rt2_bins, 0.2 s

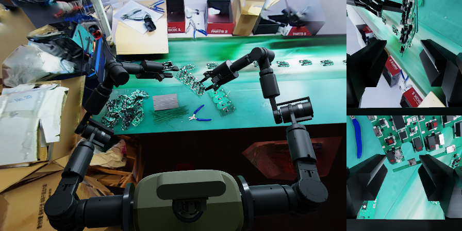R 611 -171 147, 9 54 -83, 73 53 42, 38. L 628 3 262, 30 -74 -60, -17 58 -80, 39. Camera -8 44 1184, 40 -3 -92, -6 -100 0

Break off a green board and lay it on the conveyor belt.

0 128 128 128 128 128 128 149 131 122 122 126 117 121 114
